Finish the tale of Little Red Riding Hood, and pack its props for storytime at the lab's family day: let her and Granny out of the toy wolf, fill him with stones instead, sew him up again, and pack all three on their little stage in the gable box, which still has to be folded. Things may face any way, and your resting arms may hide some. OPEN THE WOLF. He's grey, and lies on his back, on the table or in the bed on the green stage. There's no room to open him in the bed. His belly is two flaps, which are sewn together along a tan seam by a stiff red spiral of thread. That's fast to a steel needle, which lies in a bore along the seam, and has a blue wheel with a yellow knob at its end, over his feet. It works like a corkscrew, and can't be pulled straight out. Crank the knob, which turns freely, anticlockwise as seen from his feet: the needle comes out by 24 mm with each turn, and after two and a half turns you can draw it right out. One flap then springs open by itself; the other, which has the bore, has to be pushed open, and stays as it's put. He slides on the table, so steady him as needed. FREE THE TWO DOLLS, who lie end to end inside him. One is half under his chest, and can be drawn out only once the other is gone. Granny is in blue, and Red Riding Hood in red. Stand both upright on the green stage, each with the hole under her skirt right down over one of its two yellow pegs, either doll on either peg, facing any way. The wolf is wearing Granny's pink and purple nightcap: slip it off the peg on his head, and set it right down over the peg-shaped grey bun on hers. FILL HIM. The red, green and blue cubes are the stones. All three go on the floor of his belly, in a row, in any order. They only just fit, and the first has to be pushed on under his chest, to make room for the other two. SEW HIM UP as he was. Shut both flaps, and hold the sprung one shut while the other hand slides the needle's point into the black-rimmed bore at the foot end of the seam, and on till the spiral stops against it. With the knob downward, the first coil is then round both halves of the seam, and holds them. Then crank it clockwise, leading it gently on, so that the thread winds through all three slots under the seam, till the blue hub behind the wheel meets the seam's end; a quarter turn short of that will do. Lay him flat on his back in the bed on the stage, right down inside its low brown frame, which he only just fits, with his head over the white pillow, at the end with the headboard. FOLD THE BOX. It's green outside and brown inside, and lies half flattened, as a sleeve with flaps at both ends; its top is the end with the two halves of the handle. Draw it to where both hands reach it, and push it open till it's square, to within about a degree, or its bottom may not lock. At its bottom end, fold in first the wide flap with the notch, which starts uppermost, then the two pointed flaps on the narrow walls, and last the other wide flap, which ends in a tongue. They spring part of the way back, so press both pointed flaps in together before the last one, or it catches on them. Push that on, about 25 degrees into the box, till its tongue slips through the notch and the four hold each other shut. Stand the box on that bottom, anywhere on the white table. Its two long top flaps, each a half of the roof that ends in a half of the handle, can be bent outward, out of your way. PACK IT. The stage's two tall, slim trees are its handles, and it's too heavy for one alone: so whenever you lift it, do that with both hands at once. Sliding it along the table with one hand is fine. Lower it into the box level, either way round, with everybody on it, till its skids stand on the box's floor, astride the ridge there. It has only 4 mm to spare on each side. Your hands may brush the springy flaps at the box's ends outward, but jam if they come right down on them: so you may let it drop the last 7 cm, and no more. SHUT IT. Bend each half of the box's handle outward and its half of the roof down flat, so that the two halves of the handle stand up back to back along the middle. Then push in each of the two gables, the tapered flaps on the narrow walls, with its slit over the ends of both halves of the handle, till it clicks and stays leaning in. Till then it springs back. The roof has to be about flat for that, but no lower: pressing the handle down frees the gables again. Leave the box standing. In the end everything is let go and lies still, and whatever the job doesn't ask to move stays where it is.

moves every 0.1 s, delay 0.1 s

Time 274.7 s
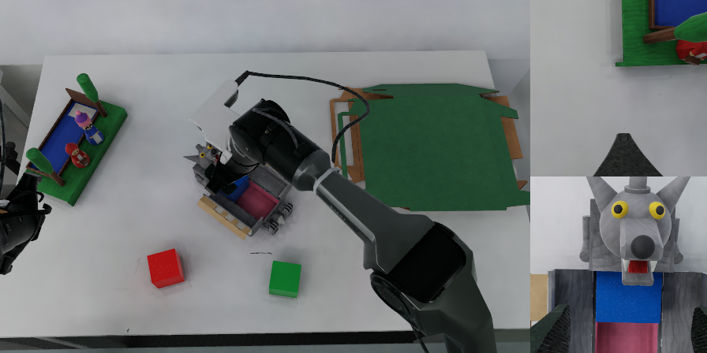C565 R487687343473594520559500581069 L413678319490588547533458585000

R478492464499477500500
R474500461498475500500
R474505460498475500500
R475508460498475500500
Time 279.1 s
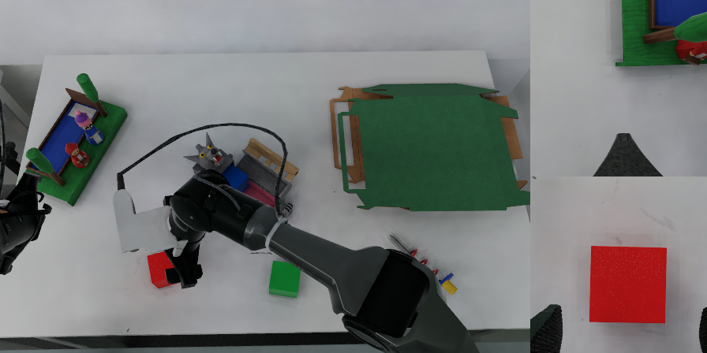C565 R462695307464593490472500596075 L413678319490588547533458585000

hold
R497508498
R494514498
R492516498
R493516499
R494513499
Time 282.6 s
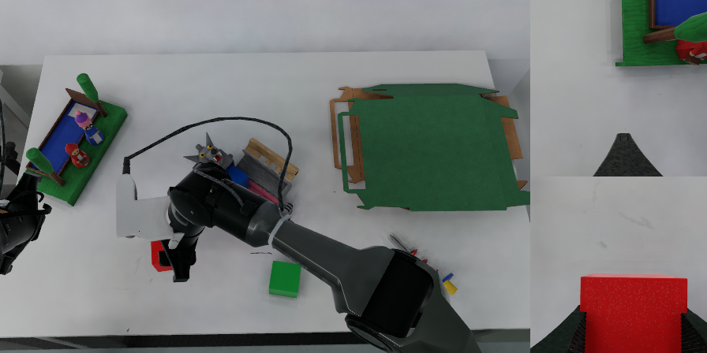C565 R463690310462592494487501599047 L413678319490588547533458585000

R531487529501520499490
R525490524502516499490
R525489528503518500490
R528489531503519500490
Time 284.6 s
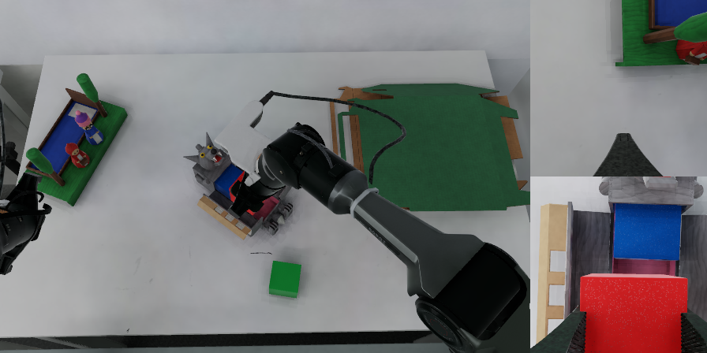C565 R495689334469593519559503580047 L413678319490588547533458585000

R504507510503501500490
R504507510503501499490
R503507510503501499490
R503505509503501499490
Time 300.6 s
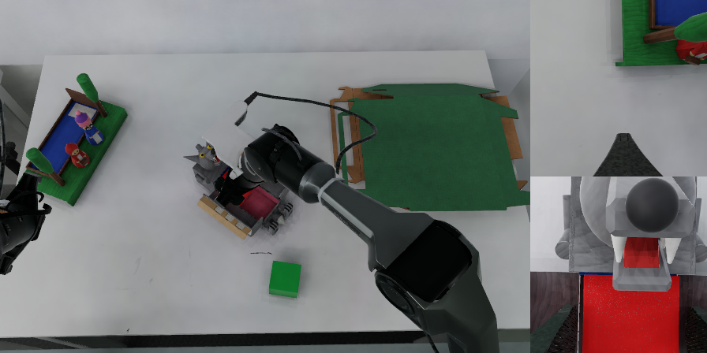C565 R488701344468592522560501580060 L413678319490588547533458585000

R518465480498497498513
R520473472498493497513
R522491465498490497509
R522507461497488497500
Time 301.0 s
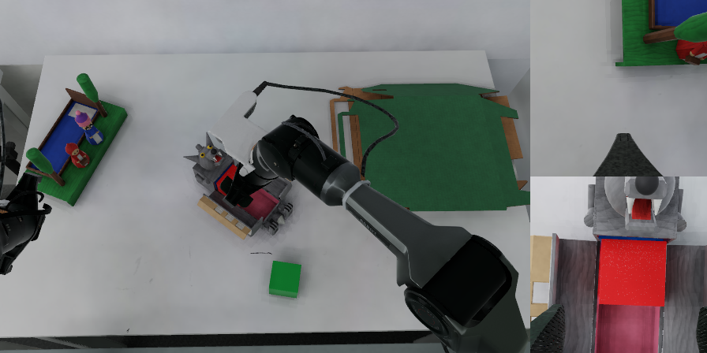C565 R493688338467592521557501582073 L413678319490588547533458585000

R520516461497487497500
R518516463498487499500
R517515463499487499500
R516515464499487499500
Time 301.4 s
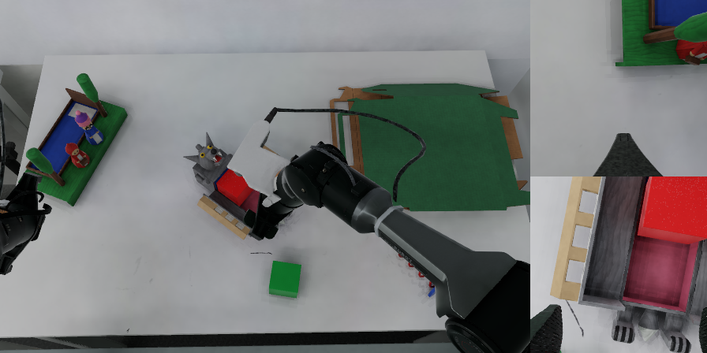C565 R501690325467593515545502589075 L413678319490588547533458585000

R516515463499486499500
R516515462499486499500
R515515464499487499500
R509514474498491499500
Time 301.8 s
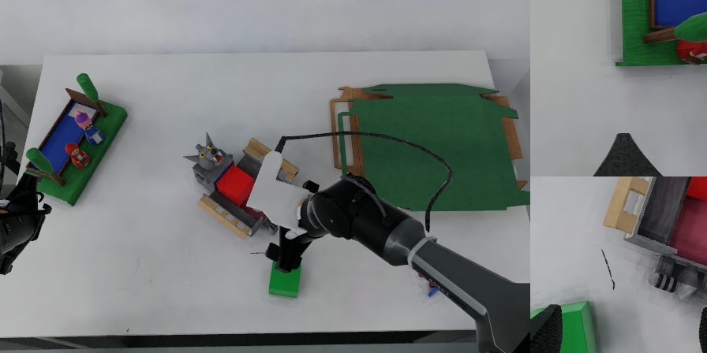C565 R508692314464593512531500595075 L413678319490588547533458585000

R507513478498493498500
R506513480497494498500
R507514480497494498500
R506514482497494498500
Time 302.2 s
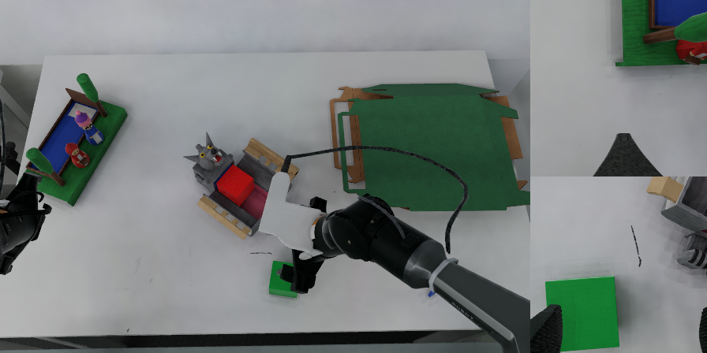C565 R511692307462592510523499597075 L413678319490588547533458585000

R504513484497495498500
R503513486496496498500
R503513487496496498500
R503513487496496497500
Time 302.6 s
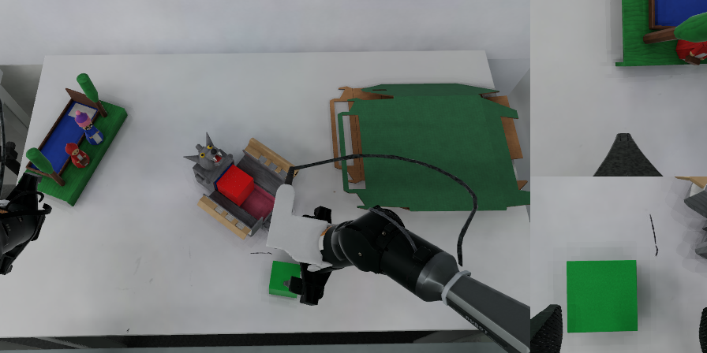C565 R513693304461592509518498598075 L413678319490588547533458585000

R503513487496497497500
R502513489496498497500
R501513491495498497500
R500513494495499497500
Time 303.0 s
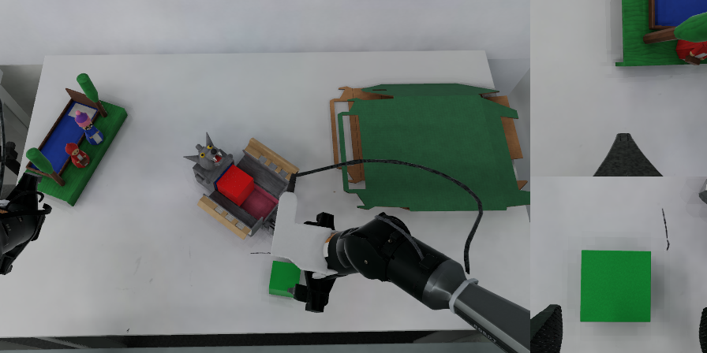C565 R514693301461592509515497599075 L413678319490588547533458585000

R499513495495499497500
R499513495495500497500
R499513495495500497500
R500513495495500497500
R499513495495500497500
R500513495495500497500
R499513495495500497500
R499513495495500497500
R499513495495500497500
R499513495495500497500
R500513495495500497500
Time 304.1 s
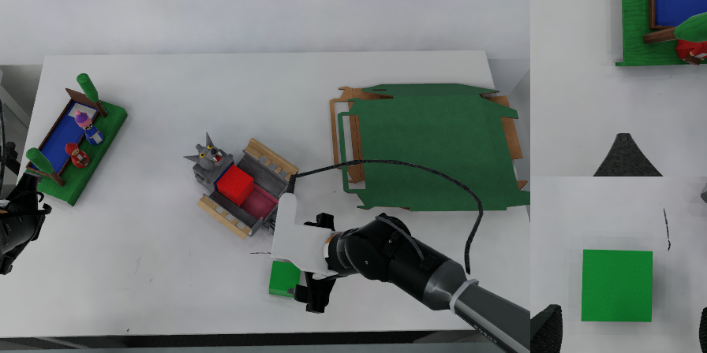C565 R514693301461592509514497599075 L413678319490588547533458585000

R500511495496500497500
R500508496497500498500
R500507497497500498500
R501507497497500498500
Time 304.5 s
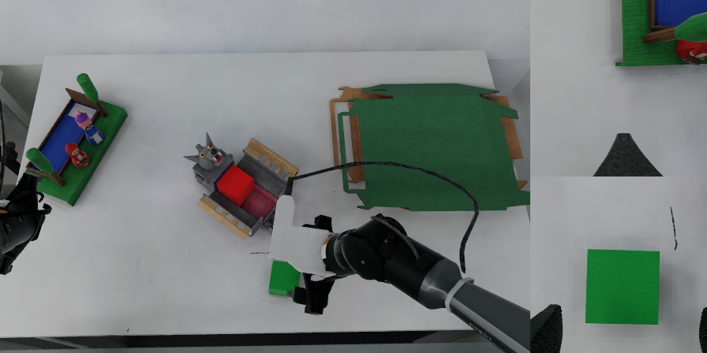C565 R514694301462592507514498599075 L413678319490588547533458585000

R501506497497500498500
R501506497497500498500
R501506498497500499500
R501506498497500498500
R501506498497500498500
R501506498498500498500
R501506498
R501506498498500498500
R499514498497500498500
R497521497497500497500
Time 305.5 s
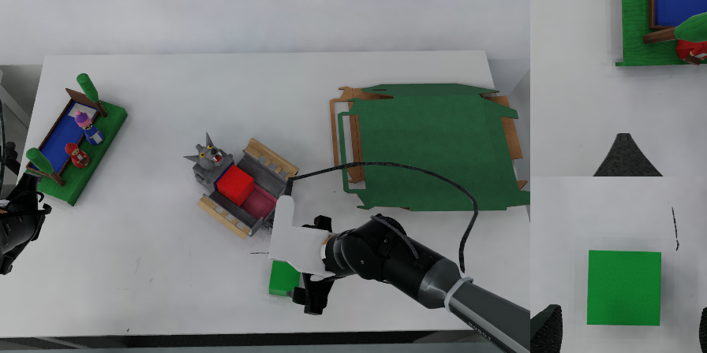C565 R514695301462592507514499599075 L413678319490588547533458585000

R497519497497500497500
R497519497497500498500
R496518498497500498500
R496518498498500498500
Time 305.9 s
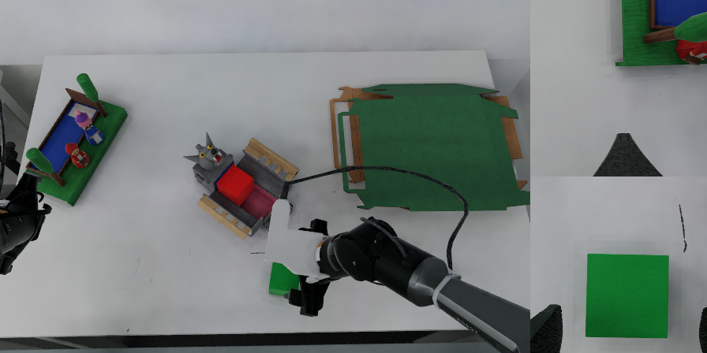C565 R513699300463593506515500599075 L413678319490588547533458585000

R496516498
R497514498
R497513498
R497513498498500499500
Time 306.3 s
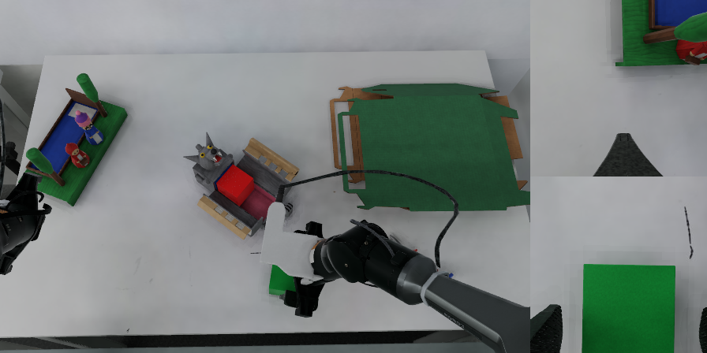C565 R511702301463593506515500599075 L413678319490588547533458585000

R497513498
R497513498
R499510498
R500508498
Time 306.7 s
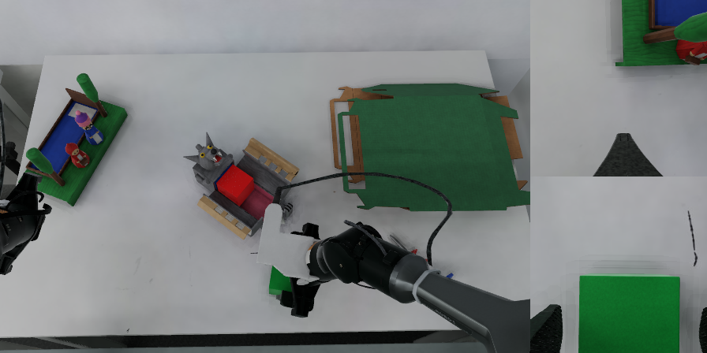C565 R510705301463593506516500599075 L413678319490588547533458585000

R501506497
R501506497
R501505497
R502505497
R502505497
R502505497
R501505497
R502505497
R501505497
R501504497
R501504497
R501504497
R501504497
R501504497
R501503498
R501502499
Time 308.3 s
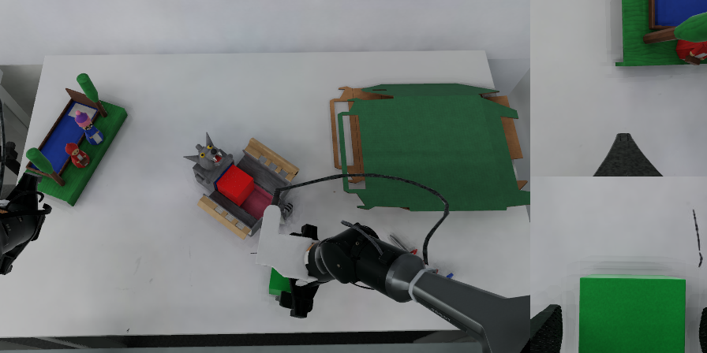C565 R510706301463593505515500599075 L413678319490588547533458585000

hold
hold
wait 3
R501500499500500500460
R501500499500500500460
